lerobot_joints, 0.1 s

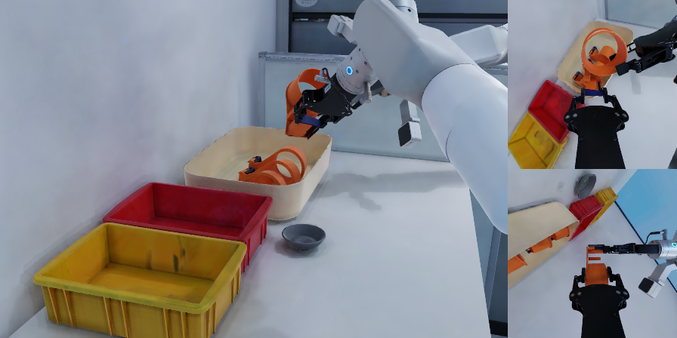R joints 49 69 -66 -91 -75 -12 -28, 530 -190 214, 61 77 -17, -54 56 63, 53. L joints -63 16 61 -91 -45 61 1, 542 -102 206, 56 -53 -64, -80 -54 -25, 40. Camera 339 814 453, 30 -89 -35, -95 -32 0
{"right_j1.pos": 49.0, "right_j2.pos": 68.6, "right_j3.pos": -66.1, "right_j4.pos": -91.4, "right_j5.pos": -75.4, "right_j6.pos": -11.5, "right_j7.pos": -28.5, "right_grip.pos": 75, "left_j1.pos": -63.5, "left_j2.pos": 15.6, "left_j3.pos": 61.1, "left_j4.pos": -90.6, "left_j5.pos": -45.4, "left_j6.pos": 61.2, "left_j7.pos": 0.7, "left_grip.pos": 57}

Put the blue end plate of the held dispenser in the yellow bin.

{"right_j1.pos": 49.0, "right_j2.pos": 68.6, "right_j3.pos": -66.1, "right_j4.pos": -91.4, "right_j5.pos": -75.4, "right_j6.pos": -11.6, "right_j7.pos": -28.3, "right_grip.pos": 17, "left_j1.pos": -62.9, "left_j2.pos": 17.5, "left_j3.pos": 59.2, "left_j4.pos": -94.8, "left_j5.pos": -46.6, "left_j6.pos": 63.8, "left_j7.pos": 1.3, "left_grip.pos": 0}
